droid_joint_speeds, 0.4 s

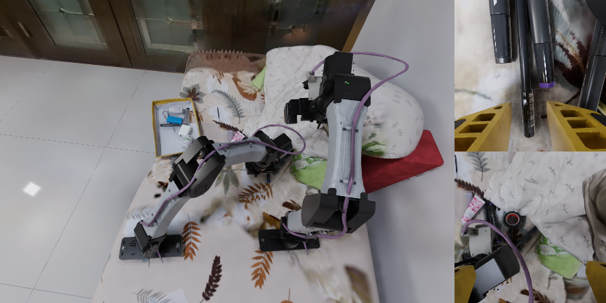R joints -12 78 98 -82 -6 -10, 283 -275 317, 48 0 -88, -1 -100 0, 94. L joints -60 131 101 -53 -16 -63, 274 -150 25, 30 3 -95, 8 -100 -1, 30. Camera -179 -8 868, 54 -3 -84, -5 -100 0

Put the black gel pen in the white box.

[0.00, 0.00, 0.00, 0.00, 0.00, 0.00, 0.00, 0.00, 0.01, -0.01, 0.02, 0.00, 0.00, 0.69]
